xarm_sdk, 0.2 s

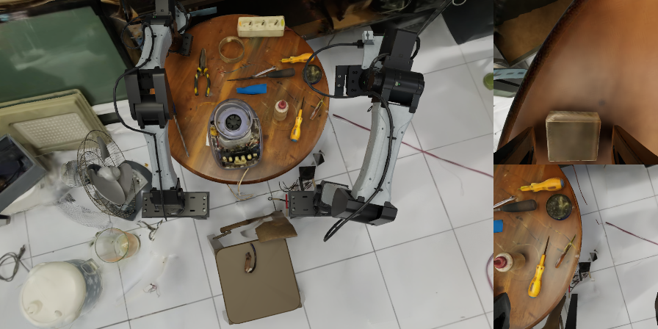R 279 -270 303, 47 2 -88, 2 -100 -1, 98. L 528 224 16, 28 -7 -96, -24 -97 0, 53. Camera -89 2 1104, 19 0 -98, -1 -100 0
right.set_servo_cartesian([278.6, -269.8, 302.9, -179.3, -28.1, 0.7])
right.set_gripper_position(850)
left.set_servo_cartesian([528.4, 224.0, 15.7, 179.9, -17.0, -13.6])
left.set_gripper_position(455)

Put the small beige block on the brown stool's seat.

right.set_servo_cartesian([278.6, -269.7, 302.9, -179.3, -28.1, 0.8])
left.set_servo_cartesian([528.3, 224.0, 15.4, 179.9, -17.0, -13.6])
left.set_gripper_position(458)
